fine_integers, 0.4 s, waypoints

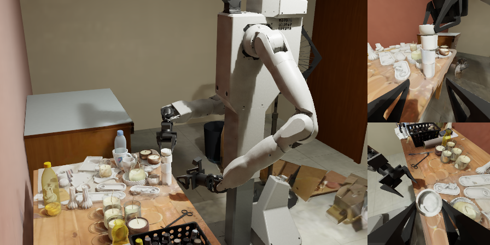R 469 106 178, 24 74 -62, 95 -31 0, 51. L 410 206 81, 57 -82 -11, -82 -57 -1, 77. Base. Camera 914 1785 958, -29 -89 -34, -95 30 0
46853,10642,17794,-19831,-14348,-9530,5056,41037,20630,8127,17429,-9229,15700,7727,0,0,0

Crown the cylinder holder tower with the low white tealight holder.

46853,10642,17794,-19928,-14276,-9561,8414,41152,20634,8159,17404,-9192,15709,7786,0,0,4
